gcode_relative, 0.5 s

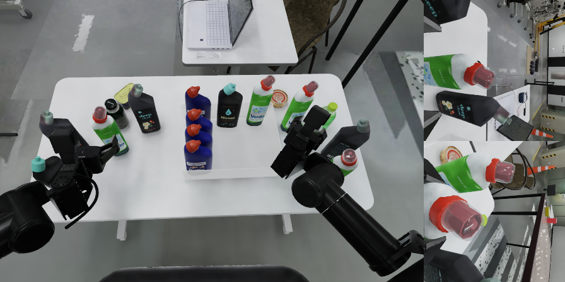R 558 -340 175, 70 -58 -42, -63 -77 0, 65. L 507 295 203, 90 3 -43, 3 -100 1, 97. Camera 146 -7 851, 47 -3 -88, -2 -100 2

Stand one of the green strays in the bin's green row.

T1 G91 G1 X-1.0 Y1.2 Z54.8 A0.1 B0.1 C0.0 S24.6
T2 G91 G1 X0.0 Y0.0 Z0.0 A0.0 B0.0 C0.0 S96.1
